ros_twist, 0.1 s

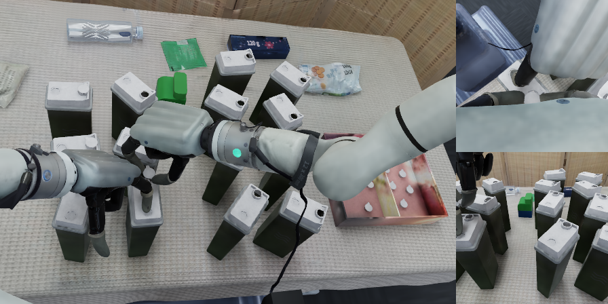R 305 124 234, -39 32 -86, 63 78 0, 16, tips -11 99 114, -29 113 142, -31 81 89, -41 86 70, -56 84 59. L 226 163 221, -61 -34 -72, 73 -60 -33, 94, tips -11 71 140, -2 152 148, 13 80 96, 28 85 79, 41 88 64. Camera -5 199 853, 47 -28 -83, -14 -96 25

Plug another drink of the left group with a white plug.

right_twist: {linear: {x: 0.010, y: -0.007, z: -0.033}, angular: {x: 0.00, y: 0.00, z: 0.00}}
right_gripper: {position: 0.000}
right_thumb: {thumb_x: 0.000, thumb_y: 0.000, thumb_z: 0.000}
right_index: {index_x: 0.000, index_y: 0.000, index_z: 0.000}
right_middle: {middle_x: 0.000, middle_y: 0.000, middle_z: 0.000}
right_ring: {ring_x: 0.000, ring_y: 0.000, ring_z: 0.000}
right_little: {little_x: 0.000, little_y: 0.000, little_z: 0.000}
left_twist: {linear: {x: 0.000, y: 0.000, z: 0.000}, angular: {x: 0.00, y: 0.00, z: 0.00}}
left_gripper: {position: 0.094}
left_thumb: {thumb_x: 0.000, thumb_y: 0.000, thumb_z: 0.000}
left_index: {index_x: 0.000, index_y: 0.000, index_z: 0.000}
left_middle: {middle_x: 0.000, middle_y: 0.000, middle_z: 0.000}
left_ring: {ring_x: 0.000, ring_y: 0.000, ring_z: 0.000}
left_little: {little_x: 0.000, little_y: 0.000, little_z: 0.000}
